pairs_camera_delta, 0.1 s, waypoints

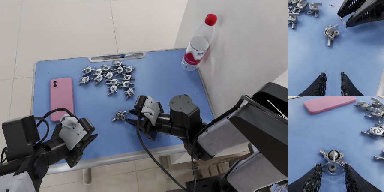R -41 65 634, -89 -13 44, 34 -82 45, 30. L -150 109 581, 58 -20 79, 65 70 -30, 20. Camera 634, 9 -45 -89

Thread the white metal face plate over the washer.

R: position x=-7 y=+0 z=+8 rotation rx=-0.3 ry=+0.3 rz=-0.1 grip=-3 | L: position x=+0 y=+1 z=+0 rotation rx=+0.2 ry=-0.2 rz=+0.1 grip=-1
